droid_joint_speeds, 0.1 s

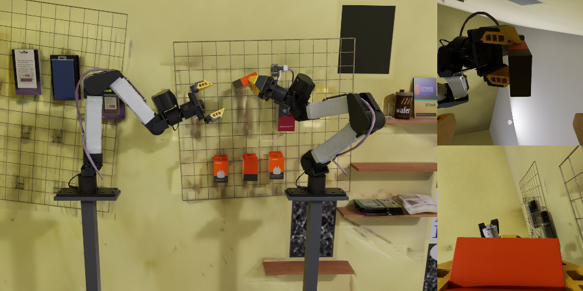R joints 34 40 26 46 -42 40, 131 -173 583, 13 91 39, 96 -2 -28, 55. L joints -72 94 44 74 10 -112, 113 -44 523, 11 -91 40, 24 42 88, 93. Camera -1370 -4 667, 98 -4 -21, -3 -100 1

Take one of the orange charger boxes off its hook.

[0.00, 0.00, 0.00, 0.00, -0.02, 0.00, 0.53, 0.00, 0.00, 0.00, 0.00, 0.00, 0.00, 0.00]
